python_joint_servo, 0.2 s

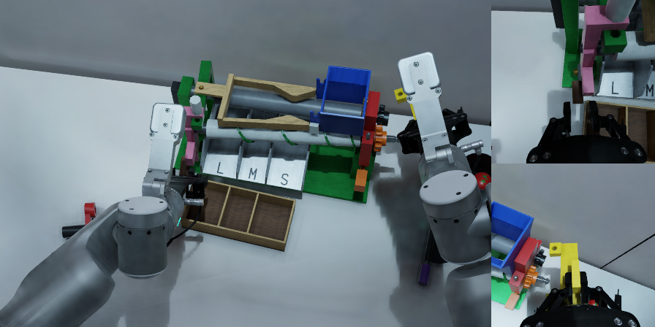R joints 47 18 -27 -88 9 68 3, 666 -177 229, 85 3 -52, 26 -89 38, 9. L joints -44 29 49 -89 -89 35 59, 604 162 75, 71 2 -70, 7 -100 5, 23. Camera 103 -15 1043, 48 8 -87, 15 -99 0
right.servo_j([0.813, 0.314, -0.463, -1.540, 0.160, 1.188, 0.049])
right.gripper.move(0.009)
left.servo_j([-0.770, 0.500, 0.855, -1.547, -1.548, 0.612, 1.036])
left.gripper.move(0.023)

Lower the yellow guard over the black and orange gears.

right.servo_j([0.776, 0.179, -0.371, -1.513, 0.293, 1.185, -0.207])
right.gripper.move(0.000)
